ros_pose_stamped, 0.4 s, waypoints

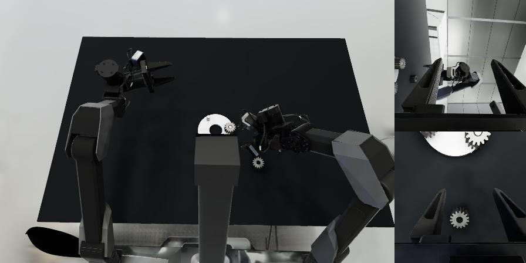R 336 -126 90, 32 35 -88, 74 -68 0, 63. L 510 141 236, 24 -97 4, 3 5 100, 64. Camera 19 33 923, 39 2 -92, 2 -100 -2
right_pose: {position: {x: 0.3363, y: -0.1263, z: 0.0899}, orientation: {x: -0.888, y: -0.390, z: -0.222, w: 0.098}}
right_gripper: {position: 0.0625}
left_pose: {position: {x: 0.5103, y: 0.1412, z: 0.2357}, orientation: {x: 0.684, y: 0.100, z: 0.073, w: 0.719}}
left_gripper: {position: 0.0635}

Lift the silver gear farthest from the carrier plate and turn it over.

right_pose: {position: {x: 0.2916, y: -0.1563, z: 0.0836}, orientation: {x: -0.888, y: -0.385, z: -0.229, w: 0.104}}
right_gripper: {position: 0.0623}
left_pose: {position: {x: 0.5100, y: 0.1410, z: 0.2359}, orientation: {x: 0.684, y: 0.099, z: 0.072, w: 0.719}}
left_gripper: {position: 0.0628}
